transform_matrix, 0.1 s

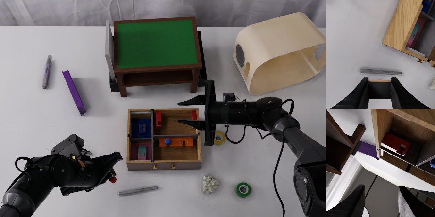R 403 -40 132, 22 87 -44, -89 -1 -45, 37. L 238 152 114, 24 -35 -91, 41 -81 42, 23. Camera -9 8 972, 45 1 -89, 2 -100 0
right matrix: 0.397 -0.891 0.218 0.403 -0.495 -0.008 0.869 -0.040 -0.773 -0.453 -0.445 0.132; gripper: 0.037
left matrix: 0.879 0.413 0.237 0.238 0.474 -0.807 -0.351 0.152 0.047 0.421 -0.906 0.114; gripper: 0.023

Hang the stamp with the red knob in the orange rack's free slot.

right matrix: 0.387 -0.898 0.211 0.402 -0.483 -0.003 0.875 -0.038 -0.785 -0.441 -0.435 0.135; gripper: 0.036
left matrix: 0.827 0.525 0.202 0.260 0.551 -0.685 -0.477 0.135 -0.112 0.505 -0.856 0.125; gripper: 0.000
